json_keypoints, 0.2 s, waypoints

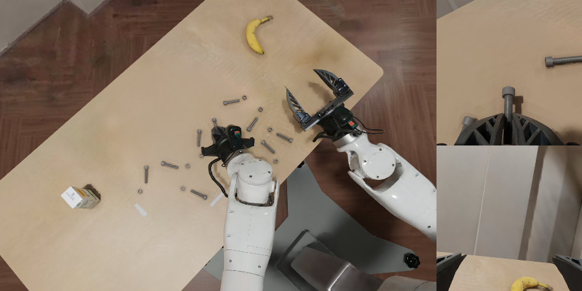R 504 -234 182, 99 -9 11, -10 -98 16, 79. L 596 -21 36, 74 -24 -63, -48 -85 -23, 7. Camera 409 138 892, 17 -15 -97, -69 -73 -1
{"right": {"points": [384.7, -223.2, 169.7, 508.7, -184.9, 174.4, 498.5, -282.3, 190.6]}, "left": {"points": [507.6, 7.9, 111.2, 589.7, -32.6, 32.5, 602.3, -10.1, 38.5]}}

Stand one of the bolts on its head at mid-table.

{"left": {"points": [495.6, 10.2, 131.3, 576.2, -23.5, 48.4, 589.1, -11.8, 58.6]}}
